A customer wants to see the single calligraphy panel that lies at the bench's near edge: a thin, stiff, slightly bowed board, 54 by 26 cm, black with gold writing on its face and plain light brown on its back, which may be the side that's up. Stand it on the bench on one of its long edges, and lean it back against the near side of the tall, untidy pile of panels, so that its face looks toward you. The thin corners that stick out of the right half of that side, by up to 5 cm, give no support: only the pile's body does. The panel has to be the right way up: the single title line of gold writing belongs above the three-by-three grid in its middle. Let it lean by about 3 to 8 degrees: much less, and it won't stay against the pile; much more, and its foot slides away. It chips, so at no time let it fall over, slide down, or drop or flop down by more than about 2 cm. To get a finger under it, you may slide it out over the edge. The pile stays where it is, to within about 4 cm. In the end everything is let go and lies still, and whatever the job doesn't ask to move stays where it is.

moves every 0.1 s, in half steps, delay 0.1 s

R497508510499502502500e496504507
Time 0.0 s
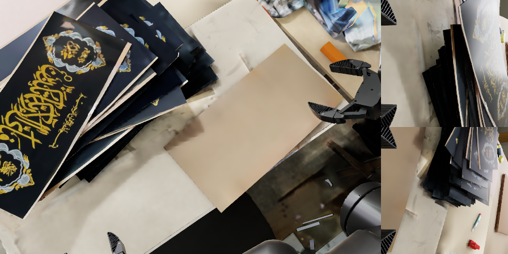C575 R572692330433560543553498585106e612669221 L433723239463557573590502544105e495656122

R486532538497508505500e489518526
R470564574495516511500e477534551
R447596599490520515500e465544574
R423624609486522511500e455548594
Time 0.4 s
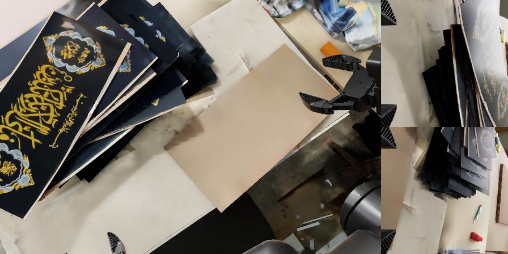C575 R569701341434558548560503580106e609673227 L433723239463557573590502544105e495656122

R402642608483520503500e447544606
R387644598481514493500e443536615
R391638584483510485500e441524614
R406620572487506476500e446512605
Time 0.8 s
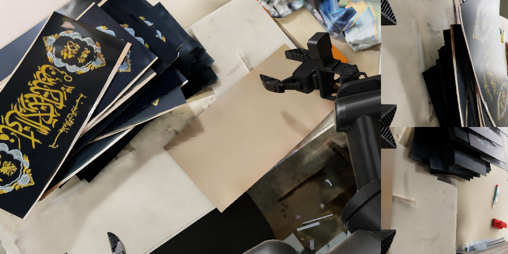C575 R552729362443565550572510569106e599681247 L433723239463557573590502544105e495656122

R429598554491504473500e454504589
R453568541496502476500e463498569
R475540523499500484500e477498542
R490516511499500493500e491498518
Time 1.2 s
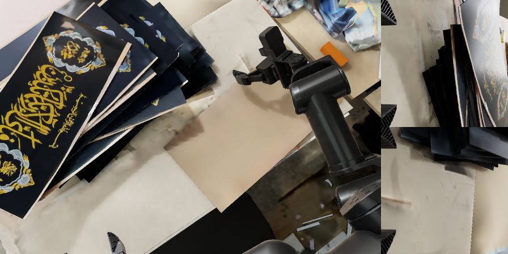C575 R540747372456575549575501566106e591682262 L433723239463557573590502544105e495656122

R498504504
hold
hold
hold
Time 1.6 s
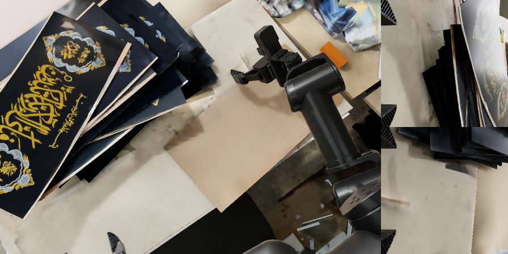C575 R540748373458576549575500566106e590682264 L433723239463557573590502544105e495656122

R501504498500500500477
R501506498500500500477
R504514497500500500460
R505518494498500499468
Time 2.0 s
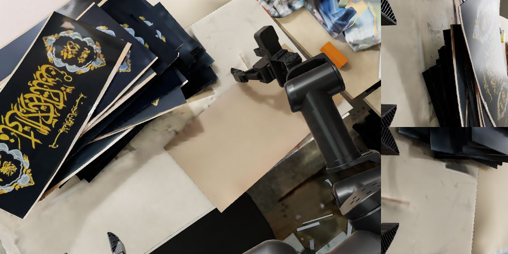C575 R540749373458576549575500566087e590682264 L433723239463557573590502544105e495656122

R507522490498500499470
R504520491500498500482
R512518484500500500490
R520514478
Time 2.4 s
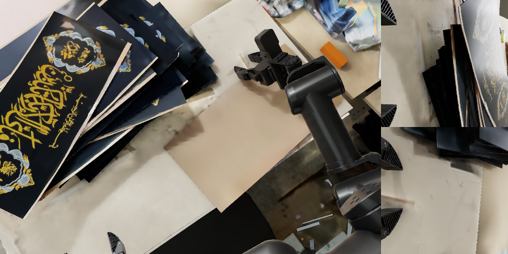C575 R541752372458576549575500566053e590682263 L433723239463557573590502544105e495656122

R524508478498504499500e521498479
R525502481500506500500
R529502481500508500500
R521504484498506499500
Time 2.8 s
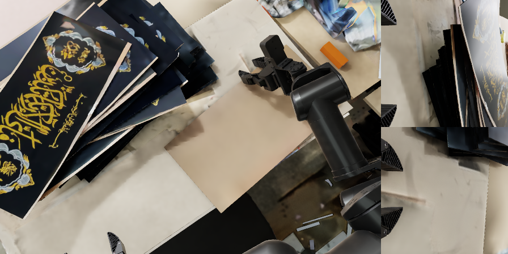C575 R545753368459576550577500564052e593682260 L433723239463557573590502544105e495656122

R521506484498506499500
R525506481498508499500
R531508478498508499500
R525508481498506499500e520496483
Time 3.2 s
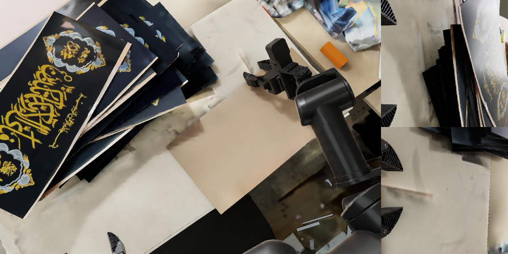C575 R549752366461576552580499560052e594683256 L433723239463557573590502544105e495656122

R526510479498508499500e521494481
R529508477498508499500
R530508475498508499500
R524510478496506498500
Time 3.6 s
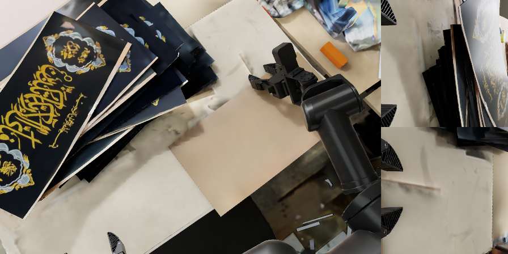C575 R553752364464576554583499556052e597682252 L433723239463557573590502544105e495656122

R522510478496508498500
R525508477497508501500
R527508473497508501500e519494476
R525510477498508499500e521492481
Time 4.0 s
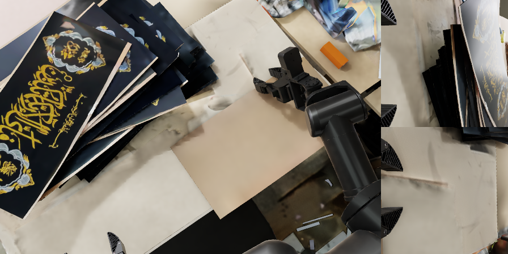C575 R557752361466576556585500552052e597682248 L433723239463557573590502544105e495656122

R524510478497506496500
R521506479496506498500
R521506481497506501500
R512496488
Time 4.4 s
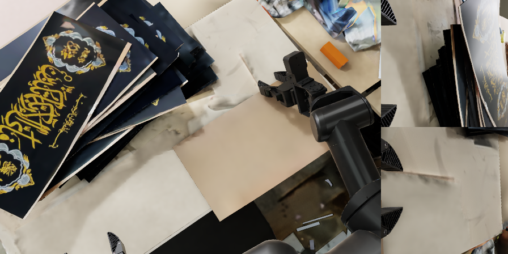C575 R561752358469576557587500549052e600681245 L433723239463557573590502544105e495656122

R505484494
R500474500e519490507
R499480502e521490508
R503482504
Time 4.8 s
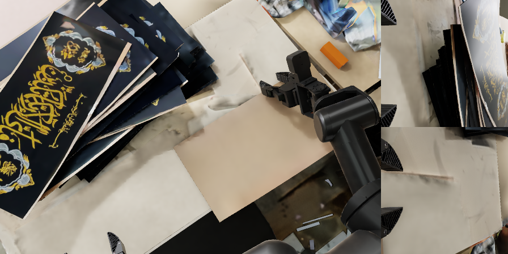C575 R561749357469576557588501547052e601680244 L433723239463557573590502544105e495656122

R498478499
R498478504
R500488504
hold
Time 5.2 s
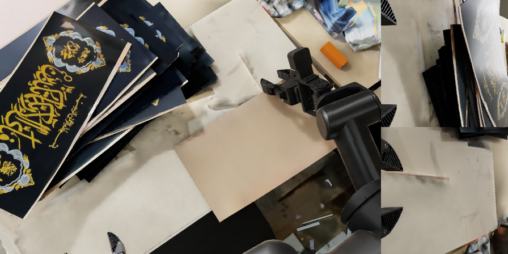C575 R561745357469577556588500548052e603680245 L433723239463557573590502544105e495656122

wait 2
R504498500501500498500e502498496
R514496498506496496500e508496488
R527490495513492493500e516492472
R538488487514488489500e523486458
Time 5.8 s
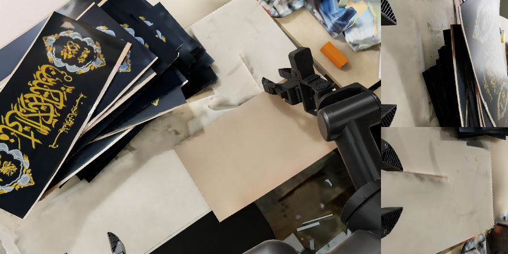C575 R563744358469575559587497549052e604679243 L433723239463557573590502544105e495656122

R542484478518482487500e528480449
R546478467520476483500e533472438
R543478450520468478500e537464429
R535476435518460473500e539454426
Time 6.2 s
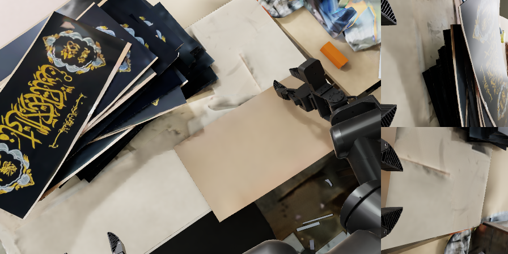C575 R570739354468569564578480560052e610674233 L433723239463557573590502544105e495656122

R528480413515452470500e539446426
R519486395510446467500e539438426
R517496377503442463500e537432429
R516504365496440462500e532430436
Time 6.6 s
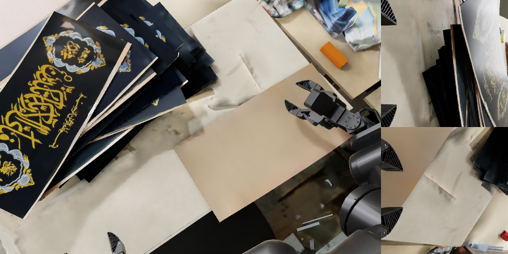C575 R574734337460571559545459579052e617664219 L433723239463557573590502544105e495656122

R519512353492440462500e528428440
R526518350487442462500e524428447
R533520353485446463500e521430457
R535516366485452468500e517438466
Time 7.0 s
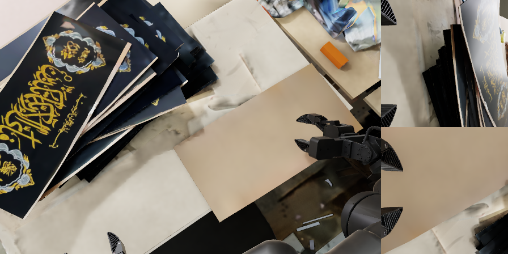C575 R578736309460584537496458591052e622651209 L433723239463557573590502544105e495656122

R535512385484460474500e512448472
R532510413486470479500e507462481
R523506449491484487500e505476489
R512502477496494494500e501488494
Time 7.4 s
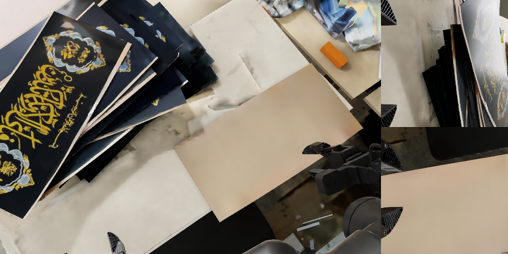C575 R583739289468593519467470589052e625642204 L433723239463557573590502544105e495656122

R504500491
R502500496
R502502496
R502502496
hold
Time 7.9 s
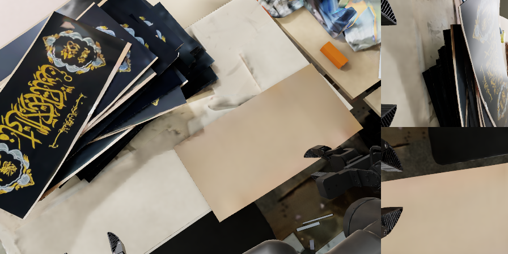C575 R584739288469593518465471589052e625640203 L433723239463557573590502544105e495656122

R502504496504498504500
R503506495508496506500
R509512491516494512500e522460509
R509516491522490518500e529456514
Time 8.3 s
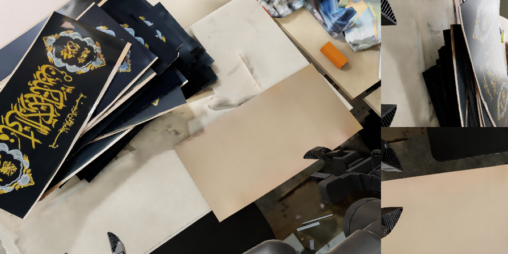C575 R584739288465591523464464586052e625639203 L433723239463557573590502544105e495656122

R517524475522488518500
R515524479526488520500
R514524480525488521500e515498523
R512524484525488521500e518506531
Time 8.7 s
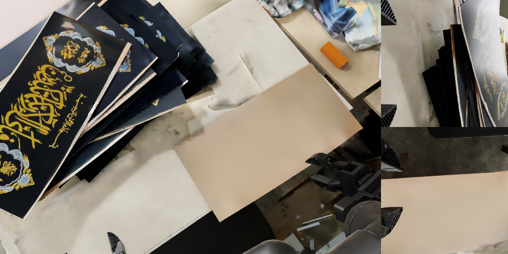C575 R585742286449578536464442574052e628635205 L433723239463557573590502544105e495656122

R511524483526486520500
R510524485527488522500
R508522488527488522500
R510522489527488522500
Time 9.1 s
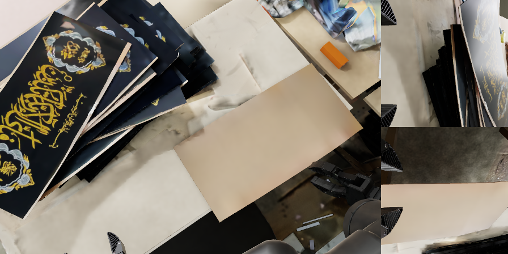C575 R587745283434560545469423556052e630639211 L433723239463557573590502544105e495656122

R506522492527488522500
R505524494527488522500
R499522502528488521500
R496522507528488521500
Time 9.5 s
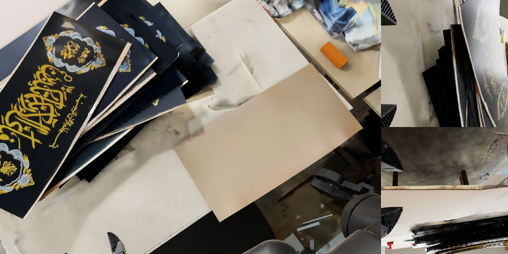C575 R588749280422538549478409536052e629649220 L433723239463557573590502544105e495656122

R489520517528488521500
R487522522522490518500
R488514521514494512500
R488510519508498506500
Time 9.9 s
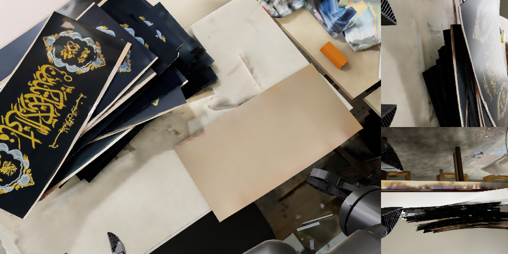C575 R587752283414519548489402518052e624661231 L433723239463557573590502544105e495656122

R491504518505498503500
R488502519505498503500
R490502520504498504500
R489502517504498504500
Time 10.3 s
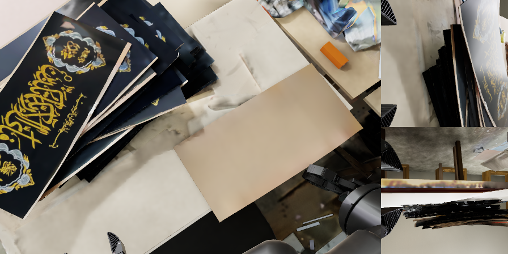C575 R585753286413515547491401515052e622665235 L433723239463557573590502544105e495656122

R492502516
R493500514
R494500513
R494500513
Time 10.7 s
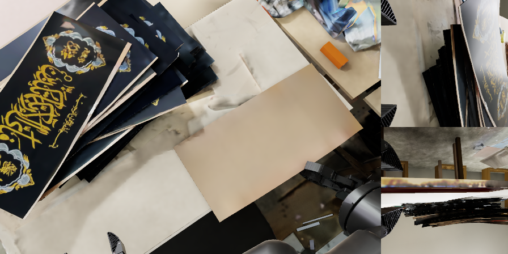C575 R583753288412513547493401513052e620667238 L433723239463557573590502544105e495656122

R494498513
R495498511
R495498511
R494498513
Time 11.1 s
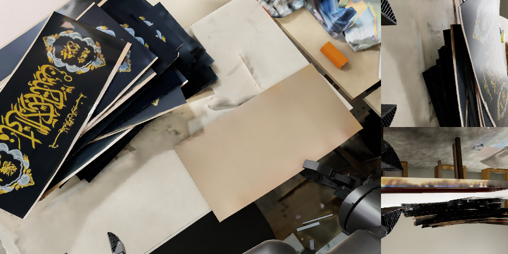C575 R582754289412513546493401513052e620667239 L433723239463557573590502544105e495656122

R496498513
R496498512
R497498510
R497498510
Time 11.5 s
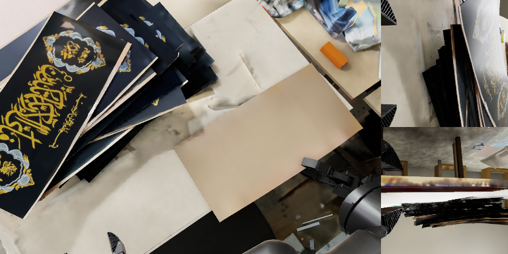C575 R582754291412513546493401513052e620667239 L433723239463557573590502544105e495656122

R496498512
R495498511
R495498511
R495498511e505496512
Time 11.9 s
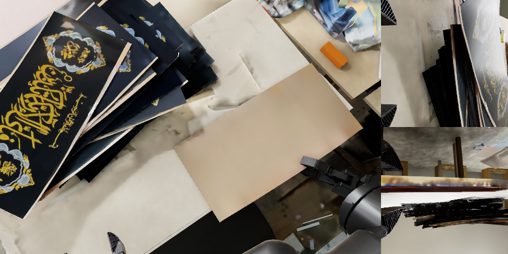C575 R581754292412513546492401513052e620667240 L433723239463557573590502544105e495656122

R497498510e505496512
hold
hold
hold
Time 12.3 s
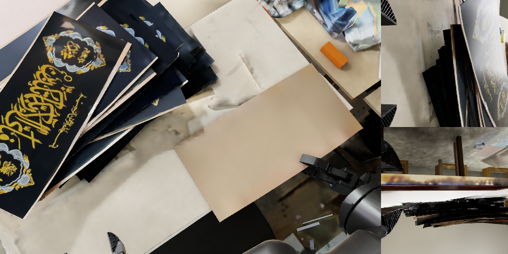C575 R581753293412512547493401513052e620667241 L433723239463557573590502544105e495656122

hold
R499490502502500501483
R499480502500500500483
R501472503500500500471
R501468503500498500479
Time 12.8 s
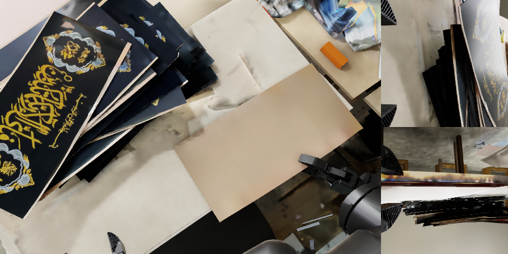C575 R580751294412512547493401513036e622665239 L433723239463557573590502544105e495656122

R499470502500500500486
R499470502500500500485
R499470502500500500489
R501480503502500501483
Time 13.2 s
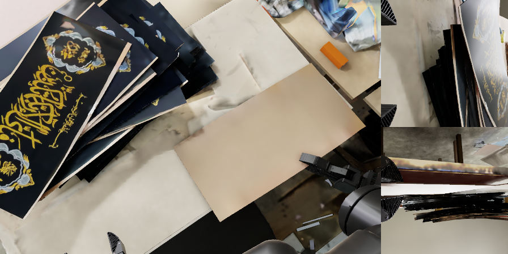C575 R580746294412513546492401513015e625661236 L433723239463557573590502544105e495656122

R502490501502500501489
R500498500500500500494
R501500498
hold
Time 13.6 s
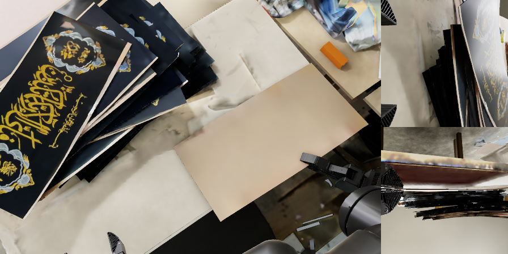C575 R580744294412512546493401512002e627659235 L433723239463557573590502544105e495656122

hold
R499488502496500498499
R497478505493500496499
R498476504493498496499
R496474504496498496499
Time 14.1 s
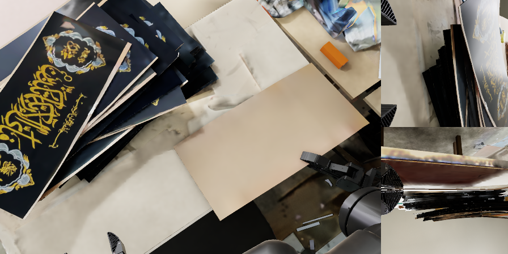C575 R579742295413515546491402515003e629656234 L433723239463557573590502544105e495656122

R493472505494500495499
R493468505493500496499
R495466506493498496499
R494466508496498496499
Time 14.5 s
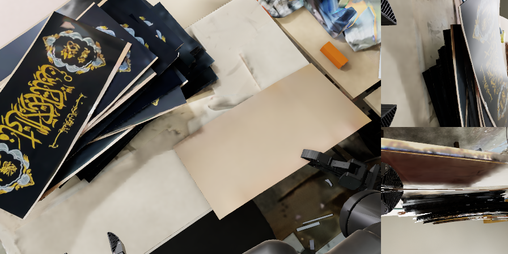C575 R578737296413522545487403521002e632650231 L433723239463557573590502544105e495656122

R493464510496498496499
R494468508495500497499
R494468508495500497499
R491468509493498496499
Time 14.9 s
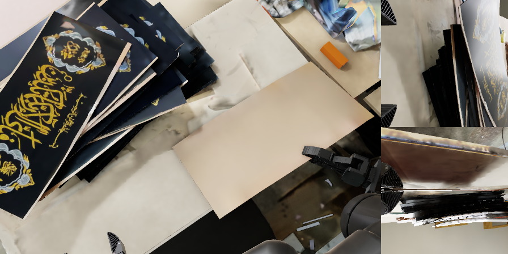C575 R577732297414527543483405526002e635645229 L433723239463557573590502544105e495656122

R491466509494498495499
R490466511496498496499
R491466509495500497499
R489466508493500496499
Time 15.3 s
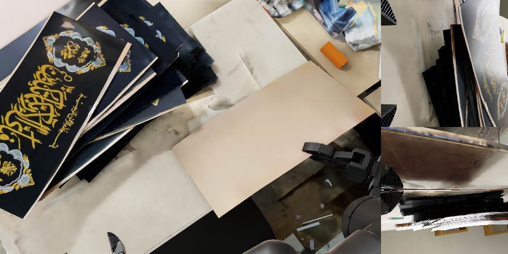C575 R576727298415533541479407531002e637639228 L433723239463557573590502544105e495656122

R488466510494498495499
R492472507
R491472509496500498499
R489472508493500496499
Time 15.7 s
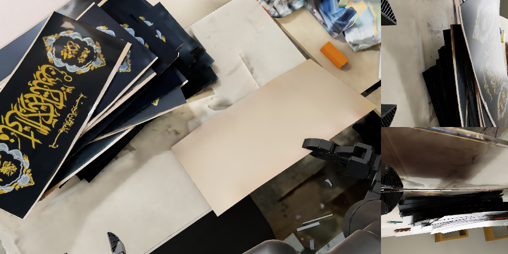C575 R574722300416538539476410535002e638634228 L433723239463557573590502544105e495656122

R487466509493498496499
R488468510492498494499
R488468510492498494499
R486468511494498495499
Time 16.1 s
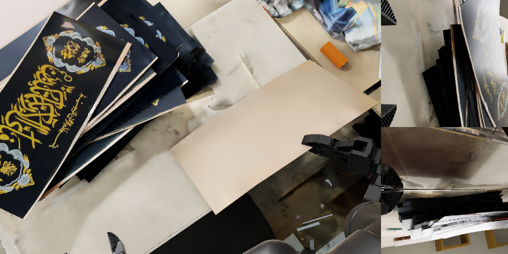C575 R573717301417544535472413541002e640629228 L433723239463557573590502544105e495656122

R488470512494500495499
R486470511494500495499
R487470509494498495499
R484468510493498496499
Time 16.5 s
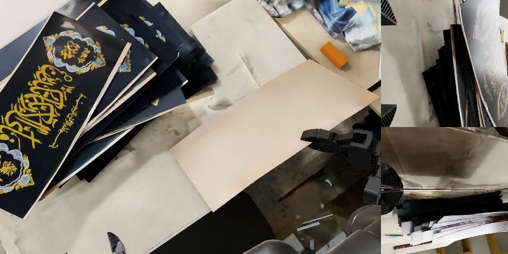C575 R570712302419550532468417546002e641624229 L433723239463557573590502544105e495656122

R484470510491498496499
R484470510492498494499
R484470510492498494499
R487474509496500496499
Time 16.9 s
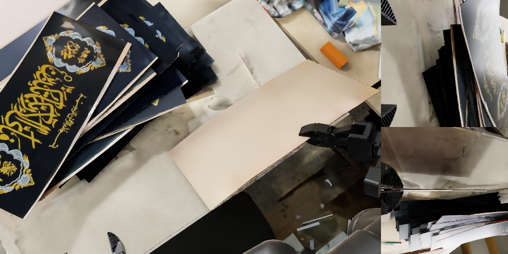C575 R568707304421555528464422551002e642619231 L433723239463557573590502544105e495656122

R487476509496498496499
R484476510491498496499
R480472513492498494499
R481472511492498494499
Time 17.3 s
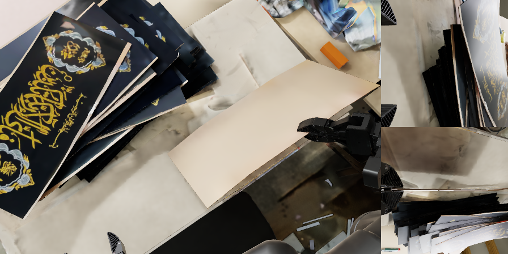C575 R566702306424560524460427556002e643615233 L433723239463557573590502544105e495656122

R479472510492500494499
R481472511492500494499
R486480506
R486482506495498497499
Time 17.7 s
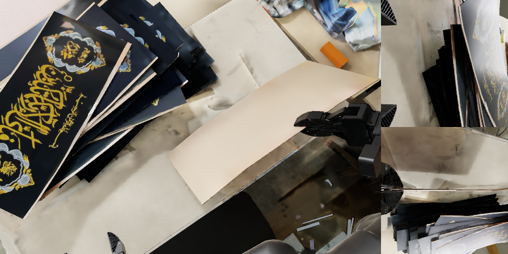C575 R563698307427565520457433560002e643611236 L433723239463557573590502544105e495656122

R483480507492498494499
R477474511492498494499
R477474511492498494499
R479476512492498494499
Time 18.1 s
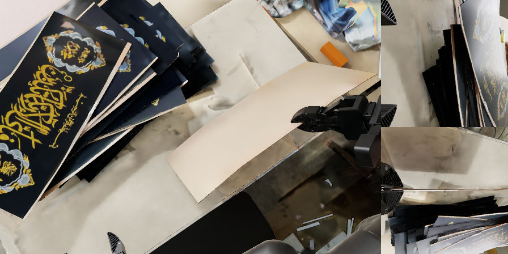C575 R560694309430569515453439564002e643609239 L433723239463557573590502544105e495656122

R479476510492498494499
R479478510492498494499
R477478511492498494499
R474478512490498493499
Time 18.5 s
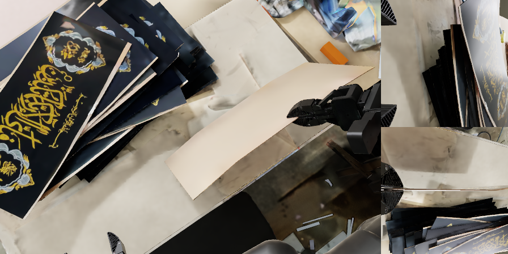C575 R556691310433574509450446568002e643607244 L433723239463557573590502544105e495656122

R474476512490498493499
R474476512492498494499
R479480510493498496499
R478482509493498496499
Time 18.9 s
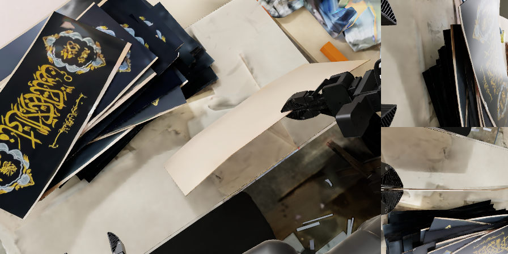C575 R552687312437578503447454571002e643607250 L433723239463557573590502544105e495656122

R477482511492500494499
R474480512490498493499
R472478511490498493499
R472478515492498494499
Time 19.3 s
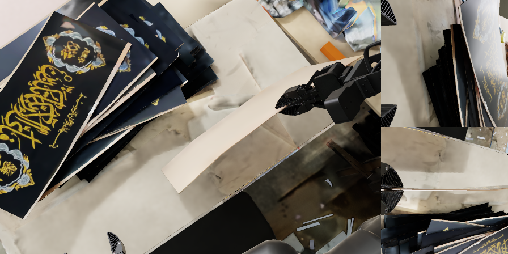C575 R548684313441581496444463574002e642607257 L433723239463557573590502544105e495656122

R477482511496498496499
R477484511494498495499
R477484511490498493499
R471482514492498494499
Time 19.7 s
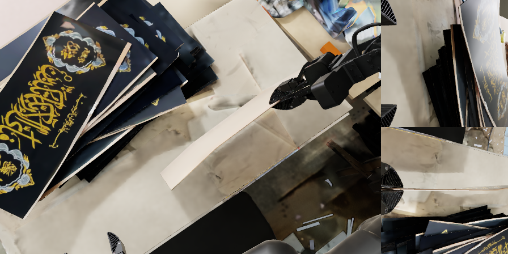C575 R544682315446583490442471576002e641608265 L433723239463557573590502544105e495656122

R472482515492500494499
R472482515490500493499
R478484513494498495499
R476486513496498496499
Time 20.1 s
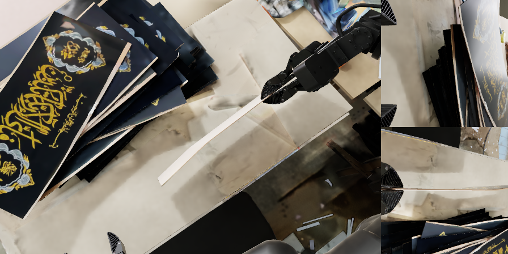C575 R540679317450585483440480577002e637610274 L433723239463557573590502544105e495656122

R474486512492500494499
R470486512489498495499
R471486513489498495499
R475486514492500494499
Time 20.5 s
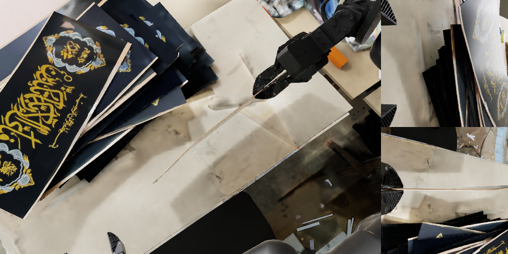C575 R535677319455586477438489578002e633611283 L433723239463557573590502544105e495656122

R476486513494500495499
R477488511494500495499
R479490510493500496499
R482490509495498497499
